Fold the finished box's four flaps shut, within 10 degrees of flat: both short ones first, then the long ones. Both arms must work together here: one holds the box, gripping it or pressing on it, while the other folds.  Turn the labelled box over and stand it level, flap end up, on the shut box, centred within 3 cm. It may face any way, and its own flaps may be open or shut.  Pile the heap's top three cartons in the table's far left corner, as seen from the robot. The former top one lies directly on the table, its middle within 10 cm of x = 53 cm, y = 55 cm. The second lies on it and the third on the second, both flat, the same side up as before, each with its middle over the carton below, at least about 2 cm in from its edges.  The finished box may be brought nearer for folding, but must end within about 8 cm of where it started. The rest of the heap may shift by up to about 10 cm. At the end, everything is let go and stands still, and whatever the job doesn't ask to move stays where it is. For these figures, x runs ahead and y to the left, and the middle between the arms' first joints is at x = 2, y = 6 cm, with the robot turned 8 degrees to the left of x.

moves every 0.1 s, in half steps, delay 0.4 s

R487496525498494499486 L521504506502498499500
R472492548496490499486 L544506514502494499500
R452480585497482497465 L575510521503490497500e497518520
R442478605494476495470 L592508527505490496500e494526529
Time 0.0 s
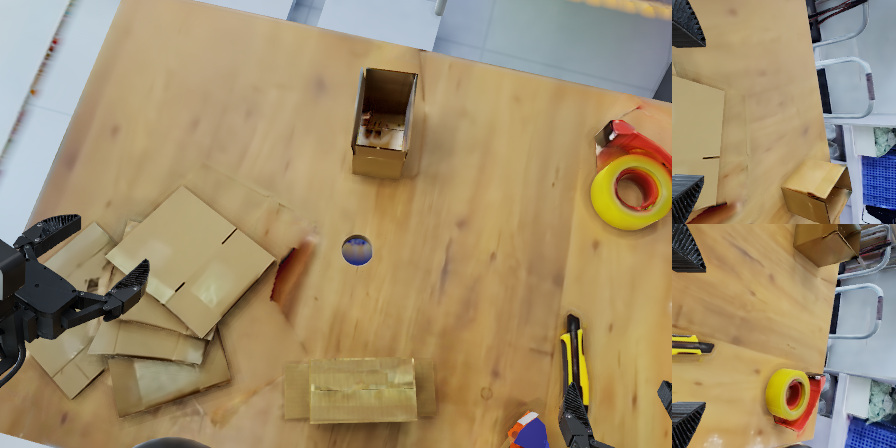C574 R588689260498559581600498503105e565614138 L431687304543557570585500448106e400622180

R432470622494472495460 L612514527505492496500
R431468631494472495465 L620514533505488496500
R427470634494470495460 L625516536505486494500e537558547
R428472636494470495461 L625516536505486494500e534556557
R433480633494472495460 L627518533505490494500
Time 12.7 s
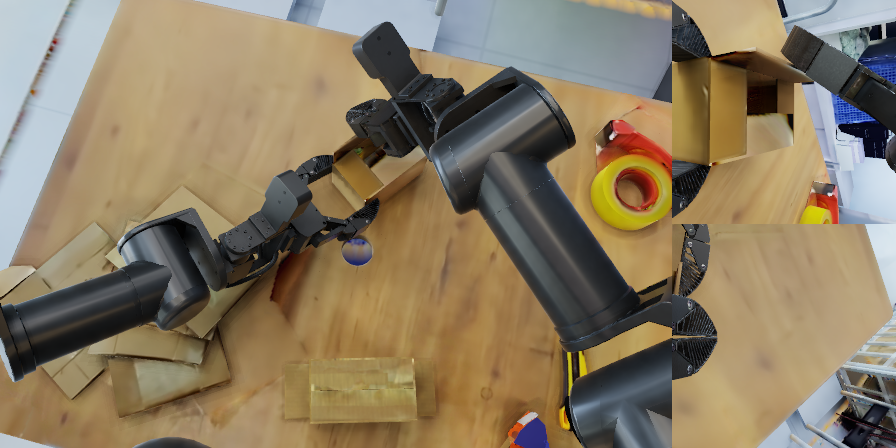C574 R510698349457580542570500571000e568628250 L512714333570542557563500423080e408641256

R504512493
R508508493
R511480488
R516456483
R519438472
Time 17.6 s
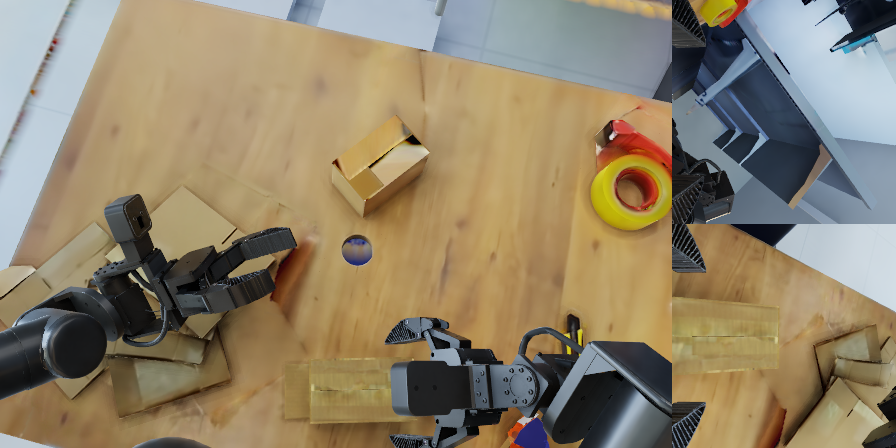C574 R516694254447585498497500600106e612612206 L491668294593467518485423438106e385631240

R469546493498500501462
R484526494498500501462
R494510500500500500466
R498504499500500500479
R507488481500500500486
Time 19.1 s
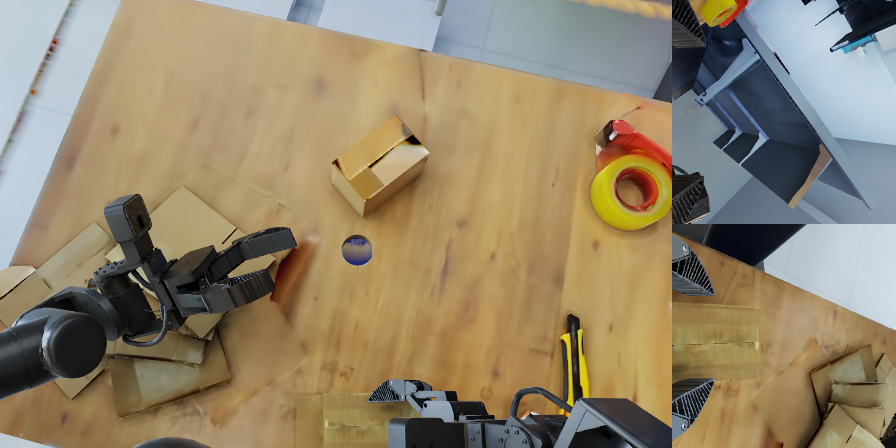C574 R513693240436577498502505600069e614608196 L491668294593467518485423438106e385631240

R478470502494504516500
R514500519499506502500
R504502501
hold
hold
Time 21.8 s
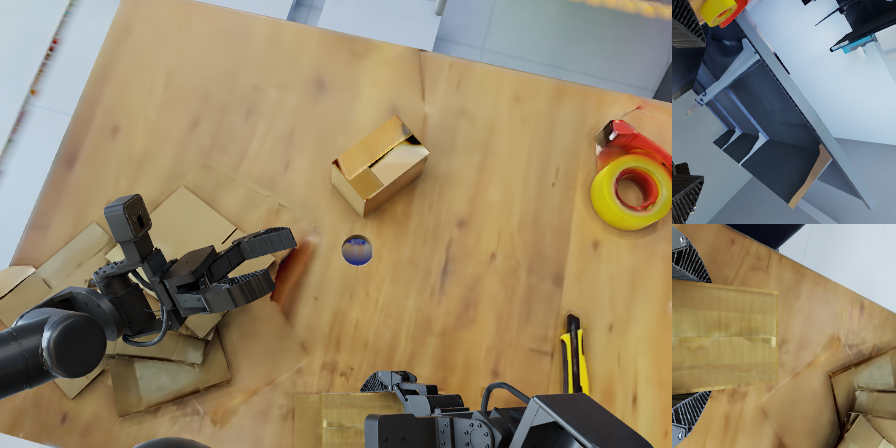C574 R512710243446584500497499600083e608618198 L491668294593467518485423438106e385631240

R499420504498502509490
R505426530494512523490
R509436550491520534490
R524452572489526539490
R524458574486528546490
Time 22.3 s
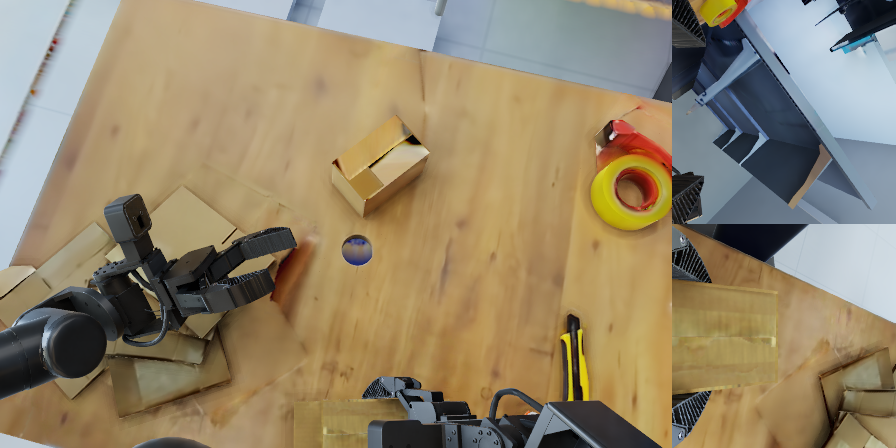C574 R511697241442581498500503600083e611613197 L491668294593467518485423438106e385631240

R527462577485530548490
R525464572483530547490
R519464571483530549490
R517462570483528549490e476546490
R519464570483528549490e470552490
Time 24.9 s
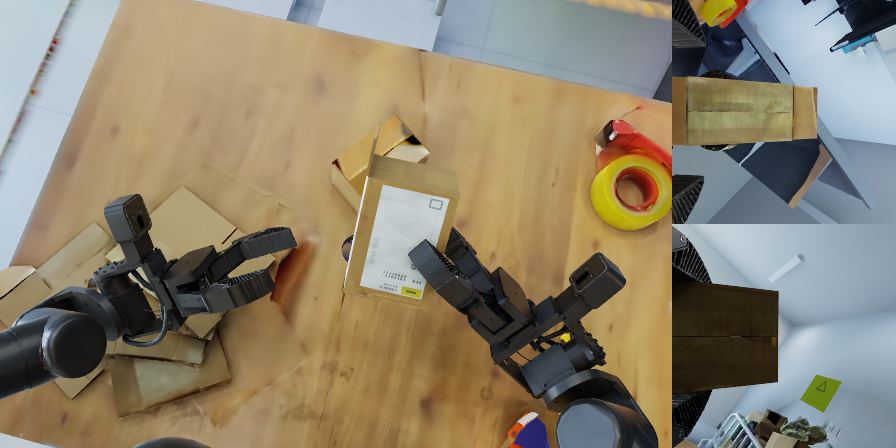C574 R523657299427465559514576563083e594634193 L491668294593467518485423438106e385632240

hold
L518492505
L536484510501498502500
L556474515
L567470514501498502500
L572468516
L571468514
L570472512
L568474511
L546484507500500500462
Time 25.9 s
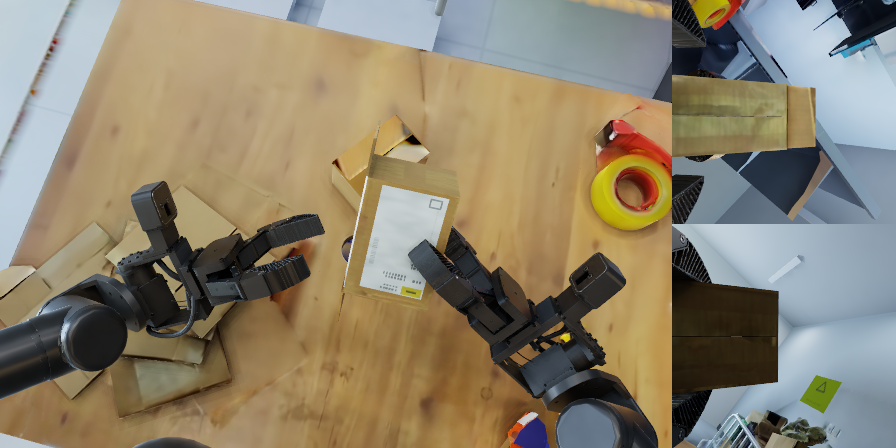C574 R523657299427465559514576563083e594634193 L506662298593469520488423437106e389634242

L526490503500500500462e517514495
L512498498500500500466e510508491
L506498500499498498480
R499502496499500498523 L504500501500498500486
R499502496499500498523 L502502501500500500486
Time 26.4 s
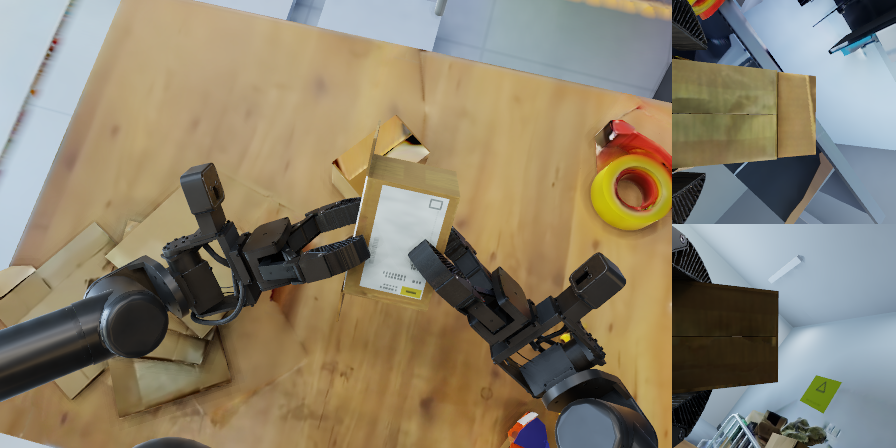C574 R523657299427465559515576563083e594634193 L517657300593469519488424437086e395638244

R519512480500500500520 L502502501500500500486
R545522468500500500510
R569540452499502496500 L503504512502500512490
R583544442498502492500 L502508522505500525490
R565544451496504472500 L501506537511502538490
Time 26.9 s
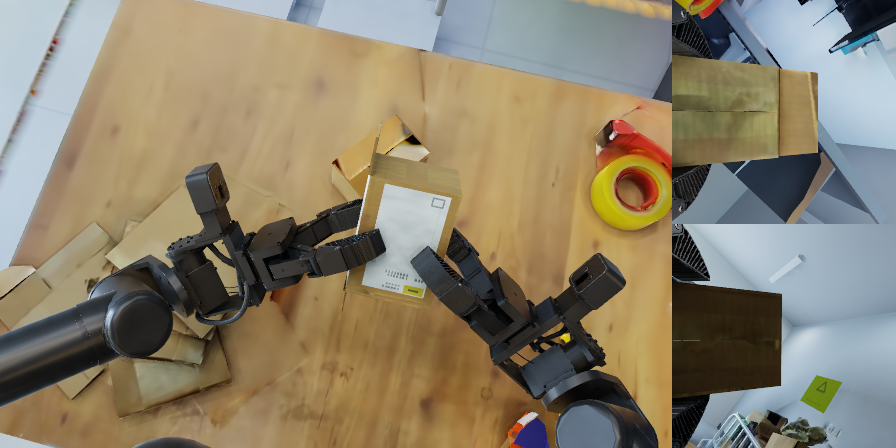C574 R525658296427464558513576564104e596632191 L518657301593469519488424436083e394638245

R544536466495504454500 L504508547514504548490
R524520474498502444500 L503504558517504556490
R515518479498500438500e551418476 L506504561517504558490
R511514482496500438500 L506506563519504557490
R512512484496502438500 L506510563518504559490
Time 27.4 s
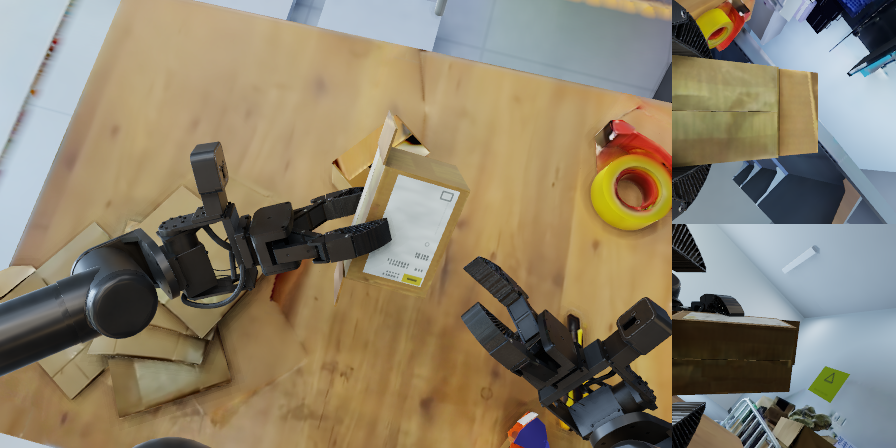C574 R538667285422479560528573562106e603623185 L519662307598495518508426433083e391633251

R509512481498500438500 L506518561518504559490
R508510479498500438500 L508516562517506558490e562492575
R509512481497500440500 L508526562515504558490e583496575
R505510482496498445500 L508526569517502558490
R502506487498498457500 L508528562517504556490
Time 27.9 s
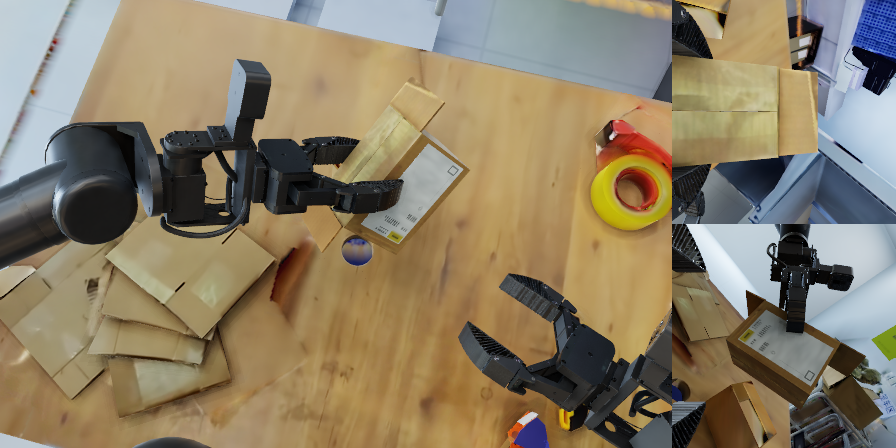C574 R542674281427531561568544559106e615599183 L519669323584550518544454423083e396623271

R502498493500500466500 L508530556513504552490
R501498498501500483500 L507524546510502541490
R498494501 L504520534508502533490
R503498503 L499512519503502518490
R503498503 L502502508
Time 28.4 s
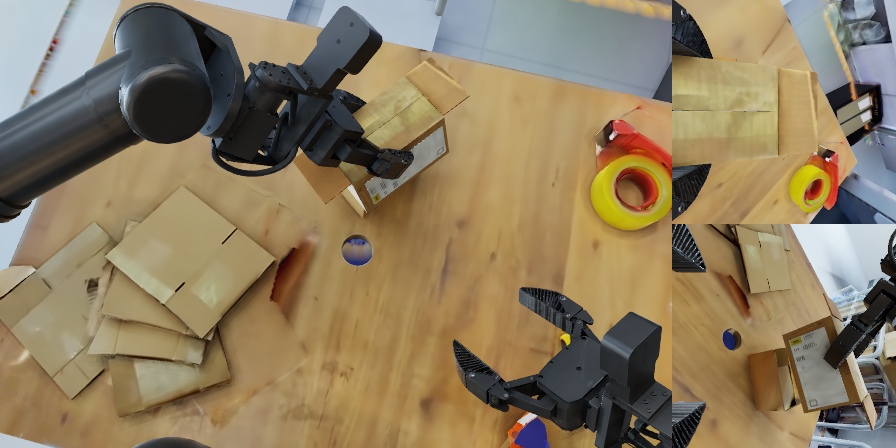C574 R544677277445559560580515558106e619585186 L520678338551582526557490418083e415620287

R503498503 L497502503
R503498503
R503498503
R503498503
hold
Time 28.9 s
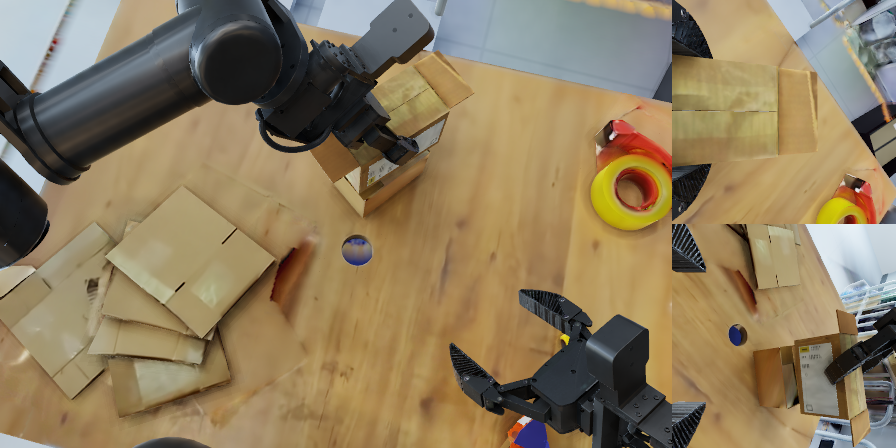C574 R543677276445559559580515559106e620583187 L521680341542586527556498417083e425617292

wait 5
L500514500
L502528499502500501490
L501538496
L503540491
L504528493
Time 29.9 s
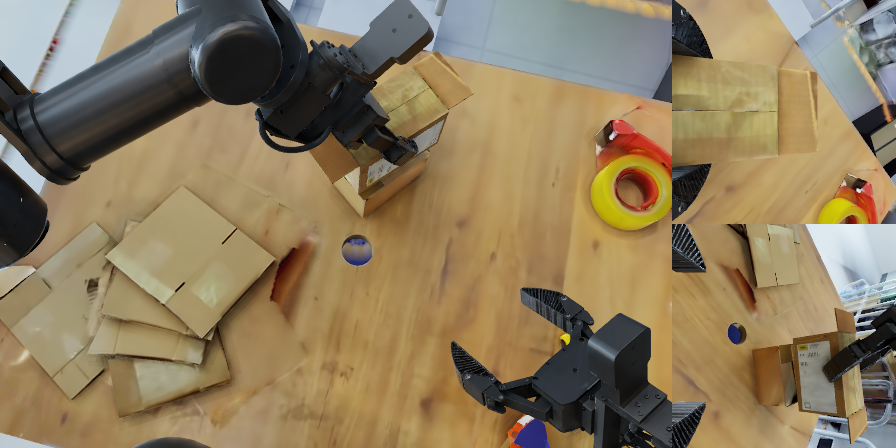C574 R544676277446559560580514558106e620583187 L520681342542586527556499417083e425617292

L505520494
L505510496499500498523
L505508496499500498523
L503504497500500500520
L501502498500500500510
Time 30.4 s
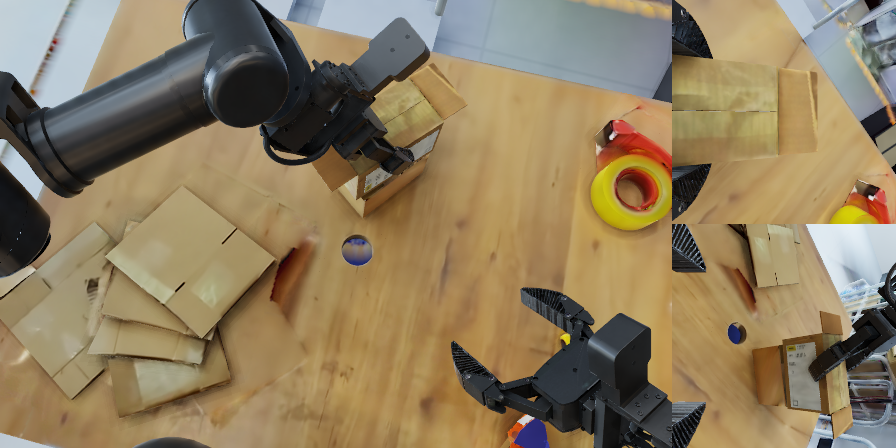C574 R544676277446559560580514558106e620583187 L520688341541587528556500417083e425619291

L501500496
L503500495
hold
hold
hold
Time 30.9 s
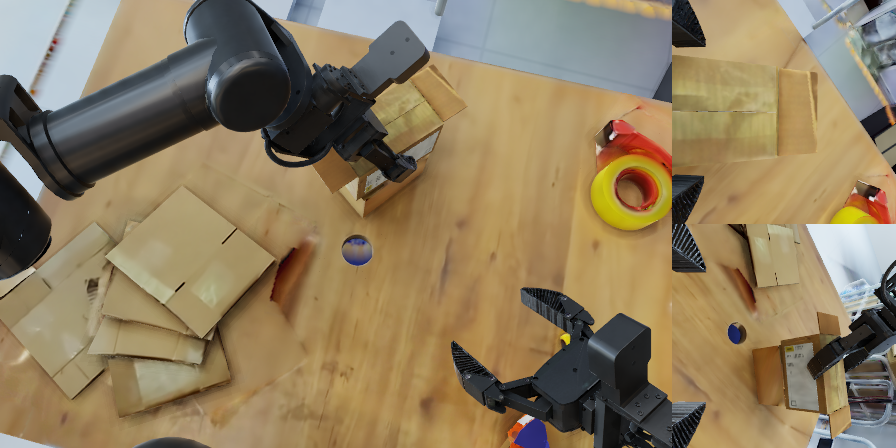C574 R544676277446559560580514558106e620583187 L520689341542586528557500418106e425619290

L492480494
L481460487
L468438484
L462426478
L434446474510514499500
L408472471519526501500
L381500464524532503500
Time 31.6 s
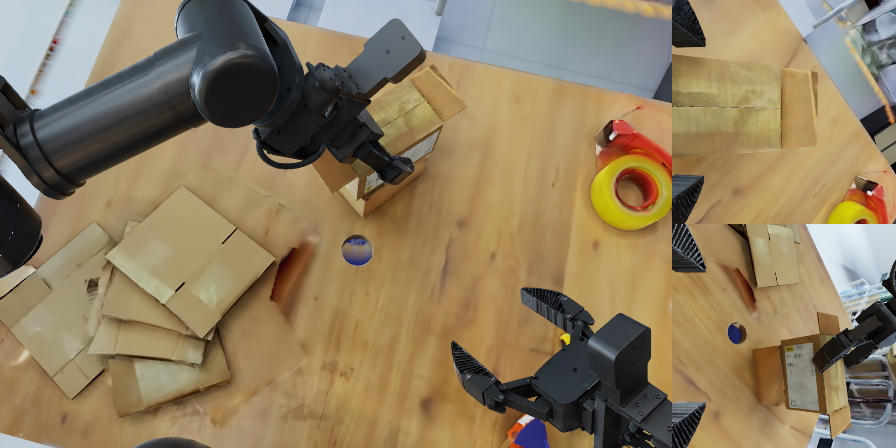C574 R544676277446559560580514558106e620583187 L516680337542587528557499418106e416617289

L381508456526538503500
L373520450526540505500
L376524449526542503500
L378534449526544503490
L376540449526544505490
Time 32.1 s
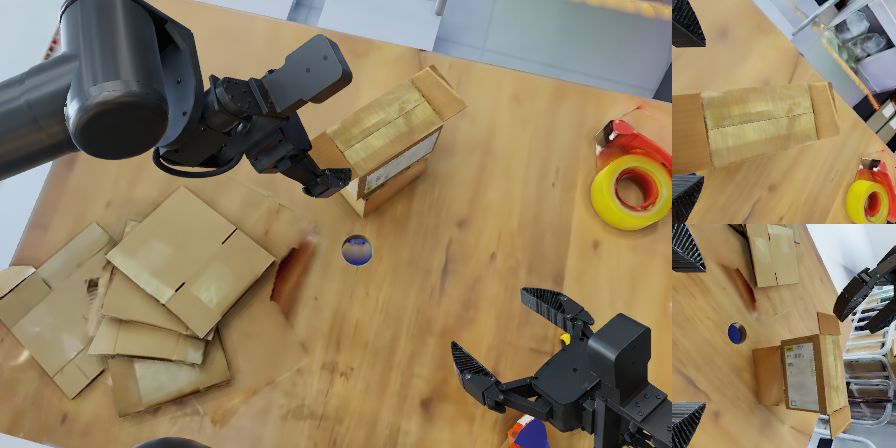C574 R544676277446559560580514558106e620583187 L494674332549581532537514408106e394608280

L381550450527544507480
L379554457529544506484
L379558459528546504478
L377558464531546505484
L377558466531546505478
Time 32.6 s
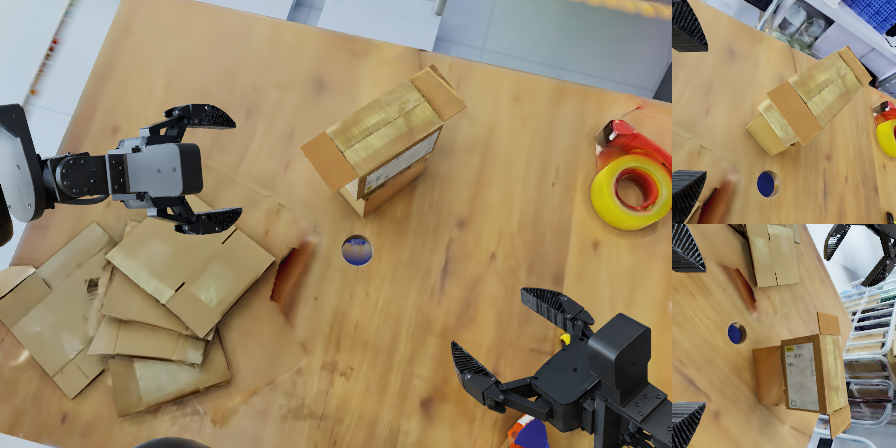C574 R544676277446559560580514558106e620583187 L466679322561572532499542409095e369590260

L380554467531546505484
L383554470530546504478
L385552470530546504485
L384550474533544505478
L387544479534544502484
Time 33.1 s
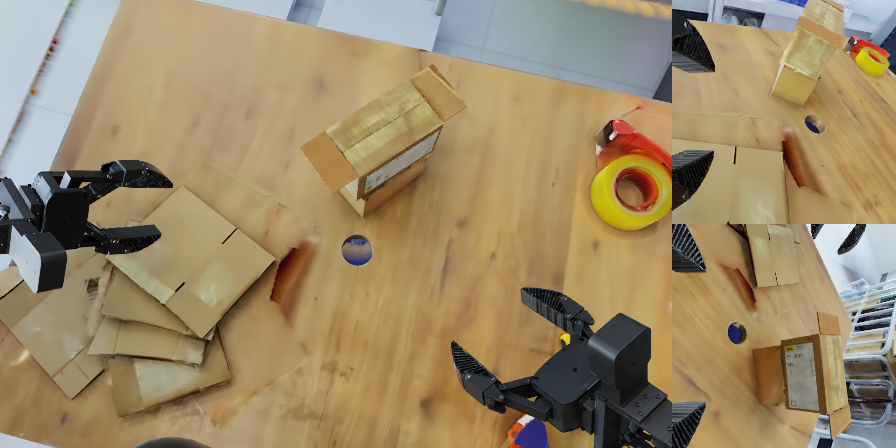C574 R544676277446559560580514558106e620583187 L436692311574564521459568439062e366588255

L414548484530542502483
L436556488528538502490
L472556496521530502494e523556508
L493558498516522504500e525554505
L506530507510508499500
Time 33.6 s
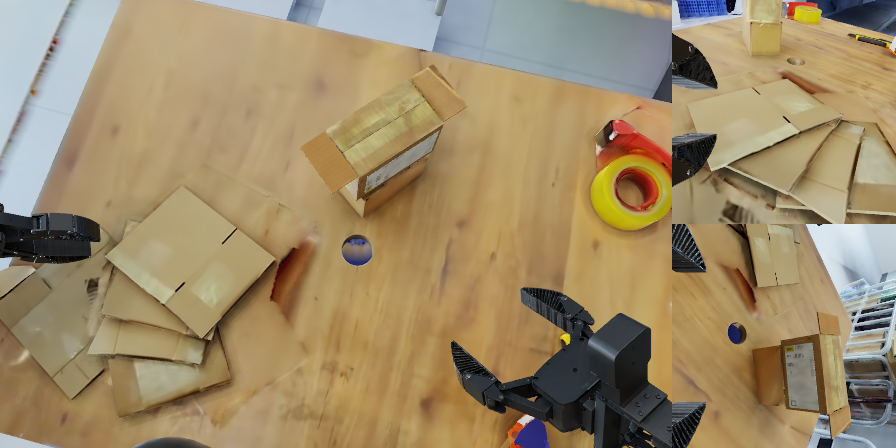C574 R544676277446559560580514558106e620583187 L411703303579561508442578478037e370597259

L500510500
L496500501
hold
hold
hold
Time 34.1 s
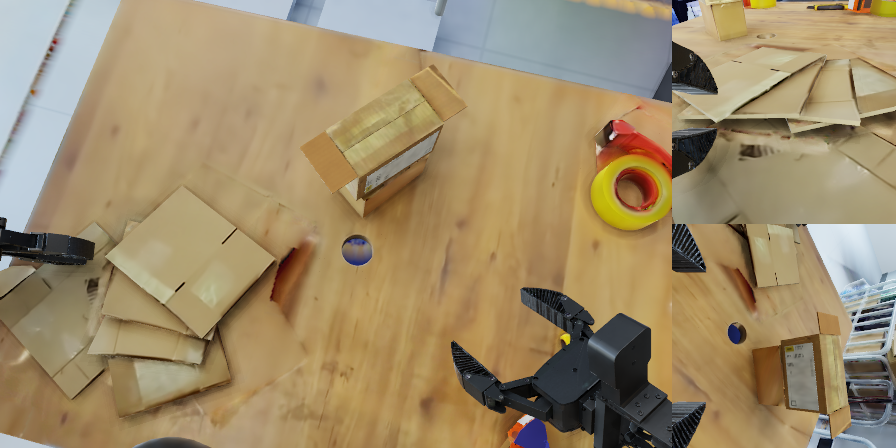C574 R544676277446559560580514558106e620583187 L408713302579561502439579498031e375607261

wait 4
L508516500498502501500
L514530498499504502500
L525528499
L521520500
L525510501
L529504500
L529500500
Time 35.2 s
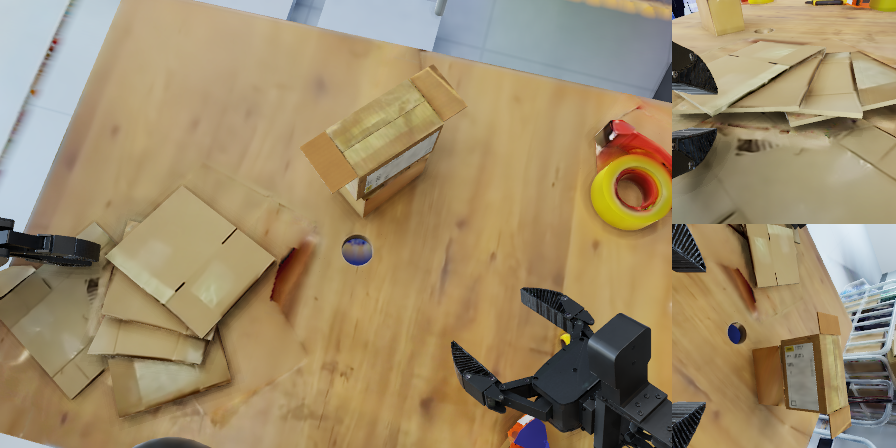C574 R544676277446559560580514558106e620583187 L411717302579562501438579499031e376609262

L523500499
L512500498500500500469
L504500499500500500469
L498496501501500496479
L496494499500500494487
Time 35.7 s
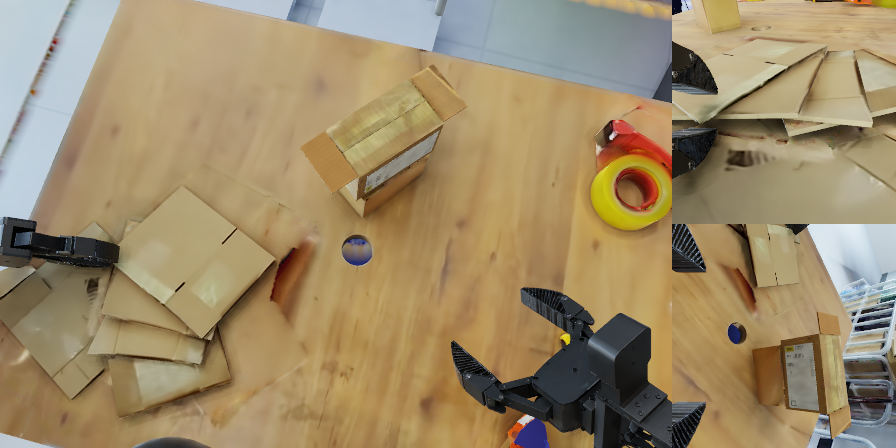C574 R544676277446559560580514558106e620583187 L417719302578562501438578499031e377610262

L496482499500498487487
L499470498501496481487
L501460498499494475490
L503452497500494471490
L502452499502490470490
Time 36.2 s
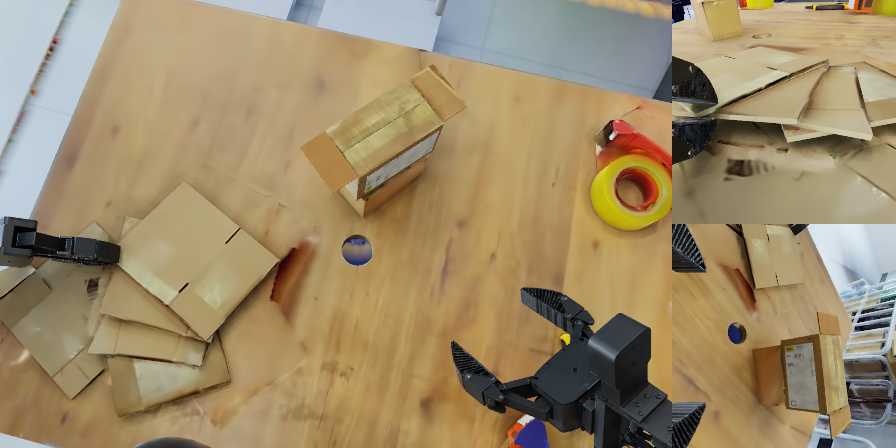C574 R544676277446559560580514558106e620583187 L417716303582557502443582499013e377610262

L499454498502486470490
L499460496501486475490
L499468498502488479490
L498482499501494489490
hold
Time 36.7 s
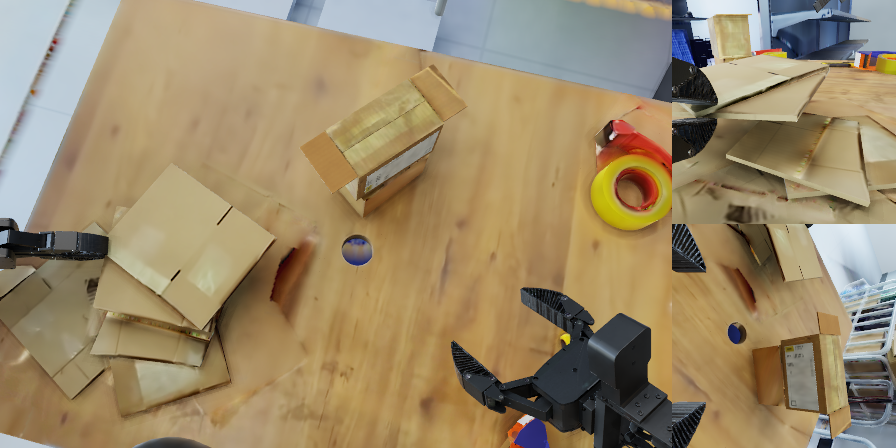C574 R544676277446559560580514558106e620583187 L418702303594532511469595496013e377611260

hold
hold
hold
L500518500500502506490
L498538499500506513490
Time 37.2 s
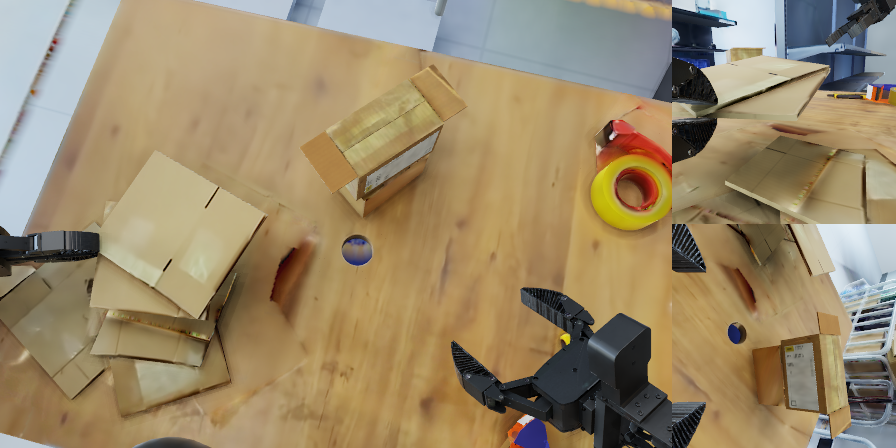C574 R544676277446559560580514558106e620583187 L418700302595526514474597496013e377613259

L498552499499508517490
L496556501498508521490
L494558500498508521490
L494558500498510521490
L498542501498506515490
L501522504500502508490
L500512500499500504514
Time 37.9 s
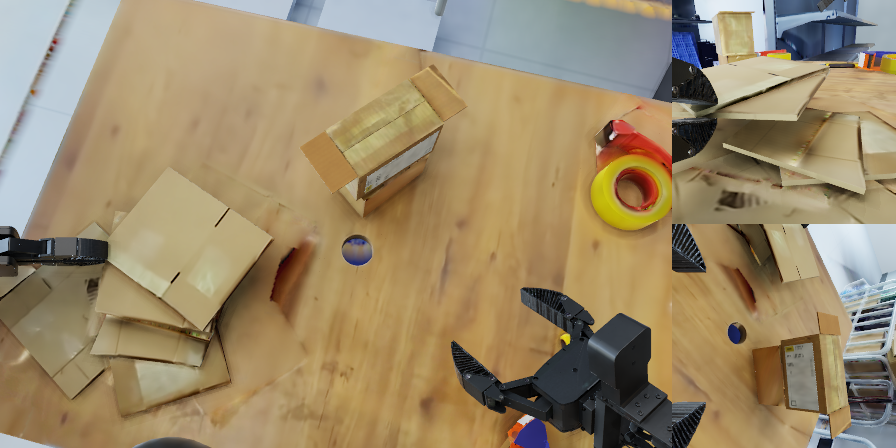C574 R544676277446559560580514558106e620583187 L416712302591540508460592497012e379615261

L500508500499500504500
L500506500499500511508
L500502500499500517500
L499498498500500521508
L501498498498502521508
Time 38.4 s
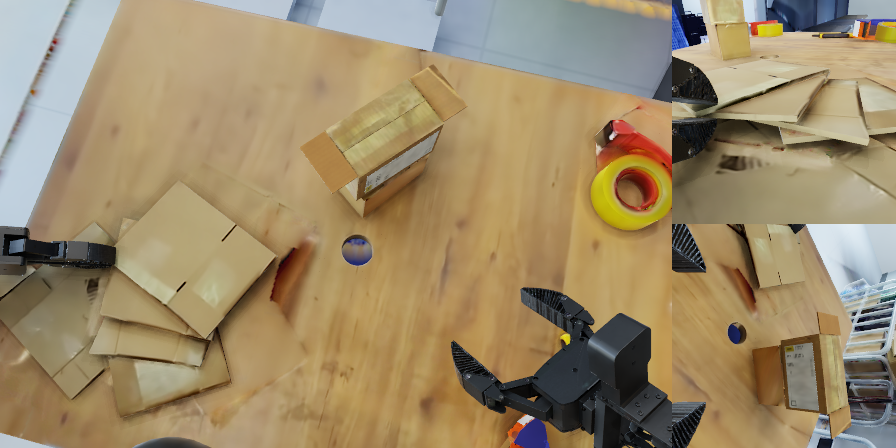C574 R544676277446559560580514558106e620583187 L416718302587548506452588497020e381616262

L503496497499502511506
L504496499
hold
hold
hold
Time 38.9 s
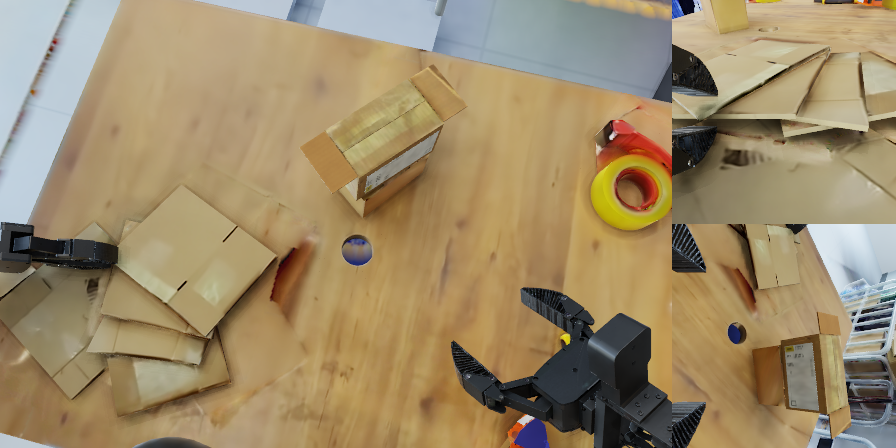C574 R544676277446559560580514558106e620583187 L416718302579561505439579496029e376609260

hold
L501500498501512502500
L505500494501524502500
L511498503500526500500
L512500505500526500500
L508500506500514500500
L508500506
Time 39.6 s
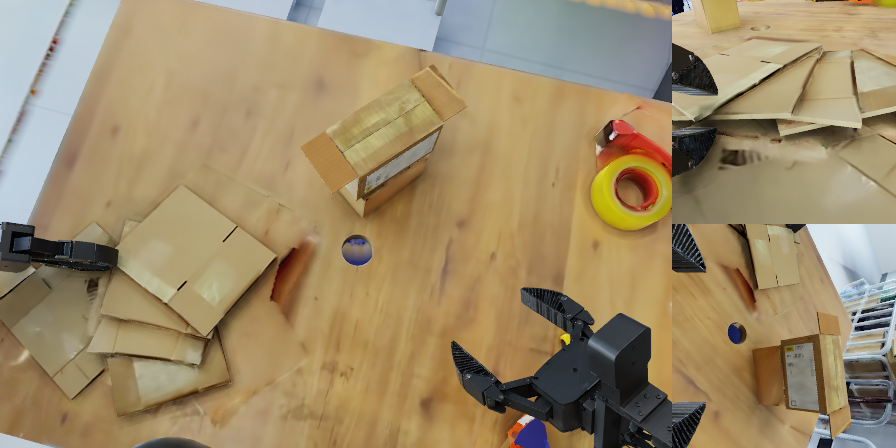C574 R544676277446559560580514558106e620583187 L416719301578562498438578502030e376609262

L500492500
L498484501
L494486502500500500471
L495492504500500500471
L497492503501500496480
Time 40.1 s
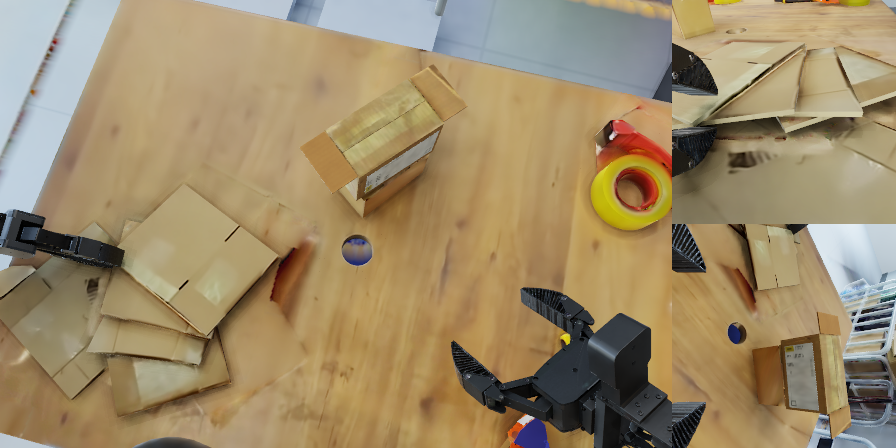C574 R544676277446559560580514558106e620583187 L418718301578562489438578508030e379611265

L494490502500500492490
L496484501498496486490
L502476501499494482491
L504464501498488473492
L506456498497484468492
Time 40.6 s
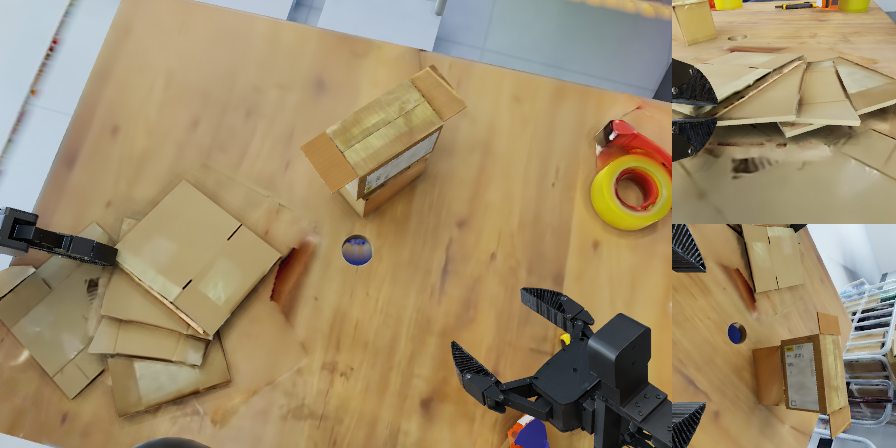C574 R544676277446559560580514558106e620583187 L416715301580560489441580508010e379610265

L503456497497478470493
L502458501500472471494
L497466497499474475494
L496474495501478481494
L499486496502488491494
